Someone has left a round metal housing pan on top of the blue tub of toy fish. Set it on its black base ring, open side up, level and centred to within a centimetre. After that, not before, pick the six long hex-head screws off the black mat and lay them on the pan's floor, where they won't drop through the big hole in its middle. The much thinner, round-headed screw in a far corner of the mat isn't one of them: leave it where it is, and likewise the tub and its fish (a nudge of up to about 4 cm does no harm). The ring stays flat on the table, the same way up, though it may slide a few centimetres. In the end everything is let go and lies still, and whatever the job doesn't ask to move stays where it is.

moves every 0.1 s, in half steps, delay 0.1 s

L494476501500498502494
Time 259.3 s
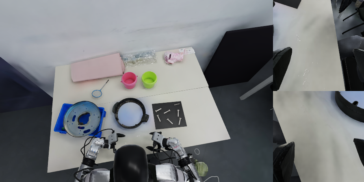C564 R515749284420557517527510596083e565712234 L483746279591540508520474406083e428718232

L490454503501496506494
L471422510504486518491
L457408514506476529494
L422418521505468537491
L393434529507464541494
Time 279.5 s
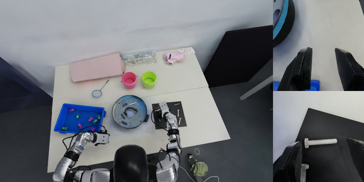C564 R538764339469573561589501545064e548715270 L456743285560580509495516401031e414693239

R492518505
R492510503500498498477
R490504501500498498477
R492502499498498498486
R492502499498498500493
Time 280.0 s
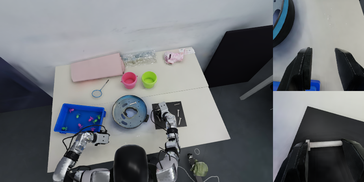C564 R537766340469573561589500545049e546715272 L456743285560580509495516401031e414693239

R492502499498498500493
R492502499500498500493
R494502499
R494502498
R496502498
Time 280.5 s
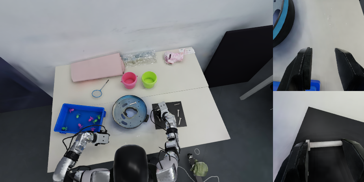C564 R537766340469573561589500546049e546715272 L456743285560580509495516401031e414693239

hold
hold
hold
R498476498498498500490
R494448496498496500490
R475412488495484494490
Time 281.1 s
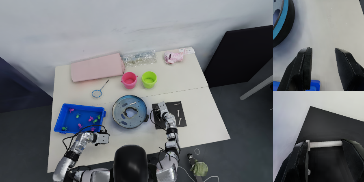C564 R536765339469574559589500546049e547715272 L456743285560580509495516401031e414693239

R451388484493472491490
R417392465485462487490
R394402451481460484490
R375442435475458482490
R372474427474458480490
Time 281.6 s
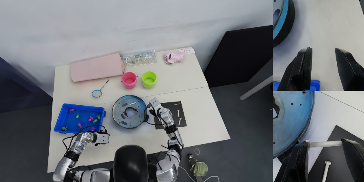C564 R522744334464582545575497566049e548709276 L456743285560580509495516401031e414693239

R383518432470462475490
R403544442468464471490
R447562465476478476490
R483568485483492483490
R500548498495500494490
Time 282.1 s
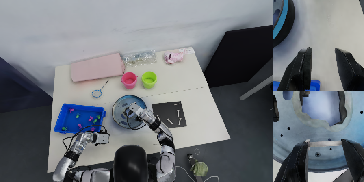C564 R500749322470594517555502584049e535705284 L456743285560580509495516401031e414693239

R503528506
R505510510504502498514
R501500510504500500512
R499496510504500500509
R503496508
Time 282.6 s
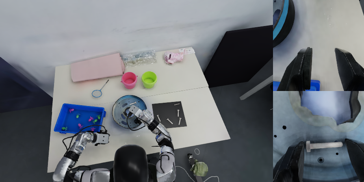C564 R499754321472595515554503584059e533706283 L456743285560580509495516401031e414693239

R503496508
R503496508
R503496508
R501496506
R502496504
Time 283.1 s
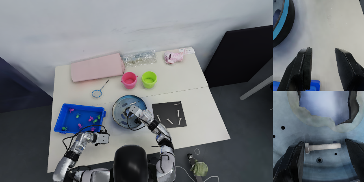C564 R500754322472595516554502584060e533706283 L456743285560580509495516401031e414693239

R500496504
hold
hold
hold
hold
